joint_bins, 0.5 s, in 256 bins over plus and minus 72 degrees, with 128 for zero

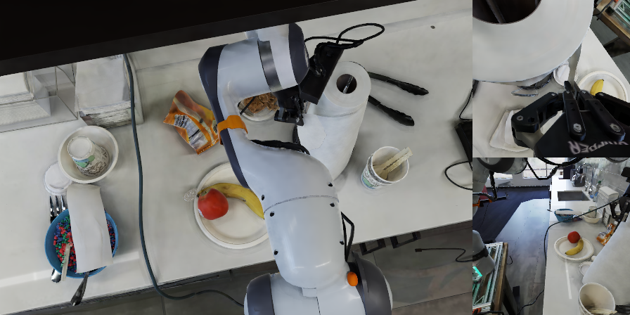R joints -9 39 -12 -57 -8 77 -59, 605 -242 222, -39 -16 -91, -61 78 13, 8. Camera 308 51 1199, 27 -12 -95, -43 -90 0

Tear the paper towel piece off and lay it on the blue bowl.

128 128 128 128 128 128 128 1
